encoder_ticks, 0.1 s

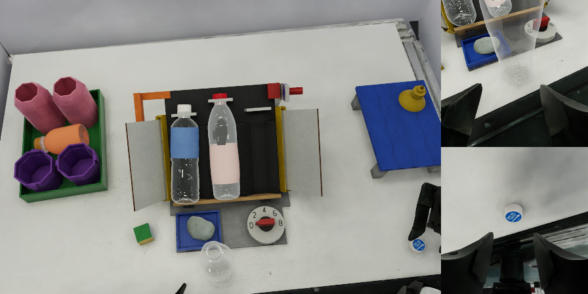R joints -31 78 45 -58 -1 0, 144 -391 58, 0 1 -100, -50 -87 0, 60. L joints -116 86 22 -25 -83 -88, 77 87 63, 90 -42 -12, -43 -90 -2, 86. Camera 5 46 888, 43 -3 -90, -10 -99 -2
1699,2937,2565,1390,2041,2044,60,733,3031,2301,1763,1107,1045,86

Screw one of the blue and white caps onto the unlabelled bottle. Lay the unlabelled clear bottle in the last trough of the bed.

1696,2944,2555,1409,2039,2041,60,738,3025,2292,1806,1112,1083,87
